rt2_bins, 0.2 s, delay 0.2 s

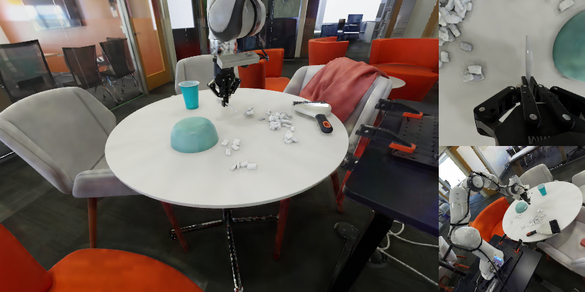R 660 90 87, 0 0 -100, 33 94 0, 9. Camera 175 616 347, 60 -59 -54, -73 -68 -6

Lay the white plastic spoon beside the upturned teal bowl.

0 131 135 110 128 128 130 255
